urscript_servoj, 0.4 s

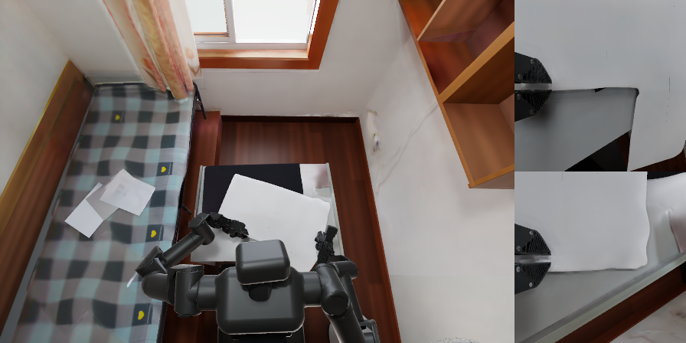R joints 49 -22 -16 -137 -57 43 -37, 248 -359 26, 54 -18 -82, -33 -94 -1, 9. L joints -11 49 -46 -118 -12 21 -67, 249 73 34, -20 -55 -81, -94 33 0, 9. Camera 49 3 1367, 40 0 -92, -1 -100 0
servoj([0.8526, -0.3923, -0.2842, -2.3905, -1.0001, 0.7582, -0.6436]) # right
rq_move(233) # right
servoj([-0.1955, 0.8514, -0.8067, -2.0610, -0.2182, 0.3694, -1.1680]) # left
rq_move(233) # left

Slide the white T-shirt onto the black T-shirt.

servoj([0.6440, -0.4521, -0.2325, -2.3164, -1.0517, 0.8619, -0.6791]) # right
rq_move(255) # right
servoj([-0.1944, 0.8595, -0.7571, -2.0312, -0.1850, 0.3828, -1.1422]) # left
rq_move(255) # left
